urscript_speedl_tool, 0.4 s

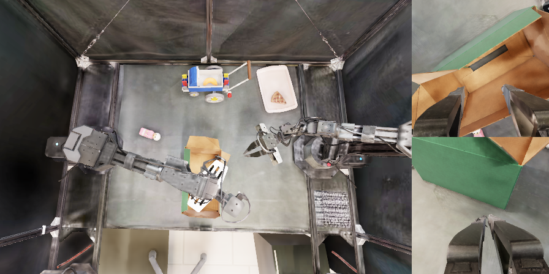R 147 847 118, -75 58 -32, -39 1 92, 0. L 9 761 10, 11 99 2, -56 8 -83, 45. Camera 987, -1 98 21, 100 1 0

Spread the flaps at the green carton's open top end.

speedl(in_tool([0.000, 0.000, 0.000, 0.00, 0.00, 0.00]), a=5) # right
rq_move(255) # right
speedl(in_tool([-0.031, -0.004, -0.005, -0.02, -0.01, -0.71]), a=5) # left
rq_move(75) # left
